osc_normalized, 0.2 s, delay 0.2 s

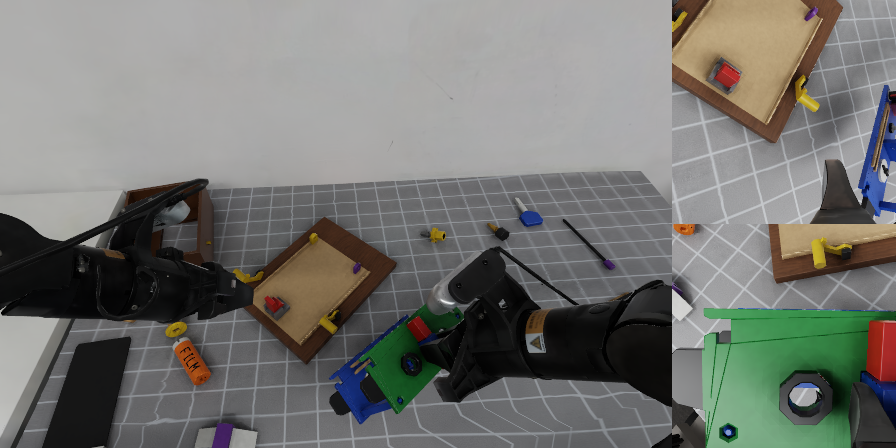R 187 -65 177, 30 51 -80, 65 -73 -22, 14. L 229 167 229, 34 -53 -78, -21 -85 48, 29. Camera 11 38 597, 66 2 -75, 0 -100 -3

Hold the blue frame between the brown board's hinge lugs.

[-0.029, 0.020, 0.039, 0.076, -0.032, 0.016, 1.00, -0.005, -0.082, -0.031, -0.066, 0.054, -0.050, 0.44]
